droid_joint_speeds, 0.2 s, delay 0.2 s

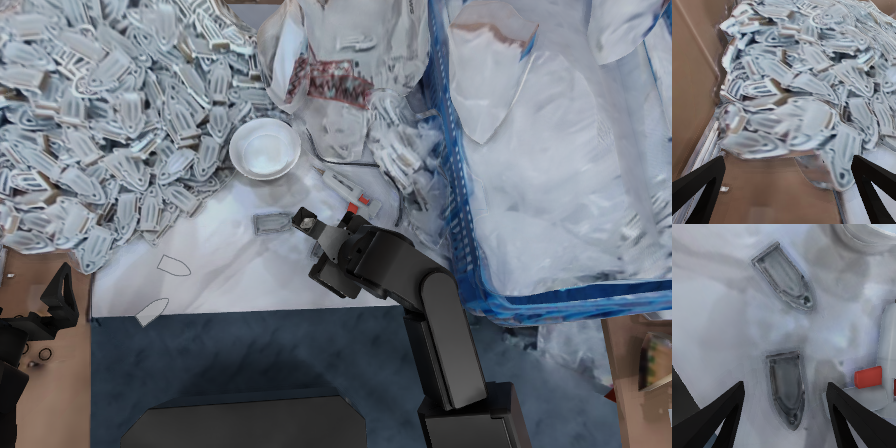R joints -24 28 17 -85 -37 43 74, 460 -216 48, 31 34 -89, 82 -57 7, 64. L joints -4 -5 0 104 4 1 -31, 451 220 71, 94 -2 -35, -2 -100 -1, 99. Camera 326 -181 685, 27 -7 -96, -8 -100 5

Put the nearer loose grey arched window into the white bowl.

[-0.22, 0.13, 0.39, 0.15, -0.19, 0.05, 0.01, 0.38, 0.00, 0.00, 0.00, 0.00, 0.00, 0.00, 0.00, 0.00]
